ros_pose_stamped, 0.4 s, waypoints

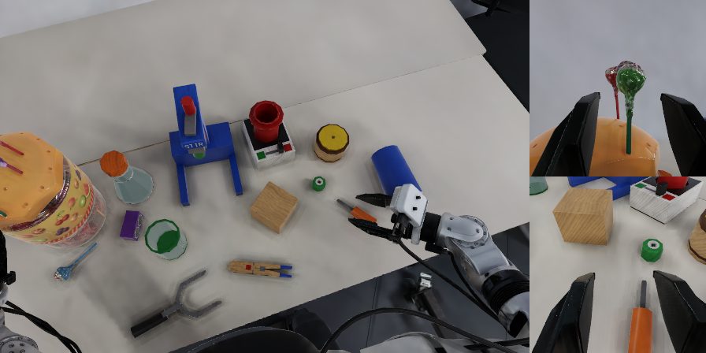R 219 -247 68, 65 67 -35, 71 -70 -3, 40. L 328 282 245, 65 -43 63, -54 -84 0, 42. Camera 90 -20 680, 37 -14 -92, -35 -94 0
right_pose: {position: {x: 0.2188, y: -0.2470, z: 0.0685}, orientation: {x: -0.762, y: -0.308, z: -0.521, w: 0.230}}
right_gripper: {position: 0.0404}
left_pose: {position: {x: 0.3278, y: 0.2816, z: 0.2449}, orientation: {x: 0.415, y: -0.124, z: 0.865, w: 0.254}}
left_gripper: {position: 0.0416}

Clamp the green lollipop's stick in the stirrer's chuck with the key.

right_pose: {position: {x: 0.1750, y: -0.2973, z: 0.0264}, orientation: {x: -0.794, y: -0.243, z: -0.532, w: 0.165}}
right_gripper: {position: 0.0406}
left_pose: {position: {x: 0.3267, y: 0.2805, z: 0.2406}, orientation: {x: 0.419, y: -0.126, z: 0.861, w: 0.259}}
left_gripper: {position: 0.0420}
